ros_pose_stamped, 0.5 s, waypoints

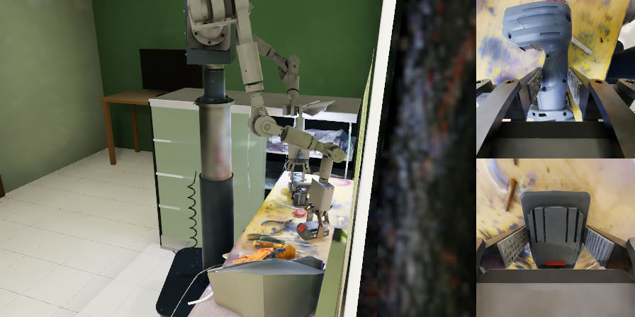R 404 -282 31, -10 -3 -99, 37 -93 -1, 73. L 368 54 85, -2 -35 -94, -100 1 2, 38. Base. Camera 203 -1498 757, -7 94 -34, 100 7 0
right_pose: {position: {x: 0.4044, y: -0.2822, z: 0.0315}, orientation: {x: 0.981, y: 0.189, z: -0.052, w: 0.006}}
right_gripper: {position: 0.0731}
left_pose: {position: {x: 0.3681, y: 0.0538, z: 0.0849}, orientation: {x: 0.695, y: -0.697, z: 0.119, w: 0.131}}
left_gripper: {position: 0.0379}
base: {forward: 0.0000, left: 0.0000, turn_left: 0.000}

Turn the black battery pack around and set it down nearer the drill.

right_pose: {position: {x: 0.4041, y: -0.2796, z: 0.0241}, orientation: {x: 0.984, y: 0.173, z: -0.051, w: 0.005}}
right_gripper: {position: 0.0326}
left_pose: {position: {x: 0.3638, y: 0.0497, z: 0.0792}, orientation: {x: 0.690, y: -0.703, z: 0.114, w: 0.132}}
left_gripper: {position: 0.0000}
base: {forward: 0.0000, left: 0.0000, turn_left: -0.001}
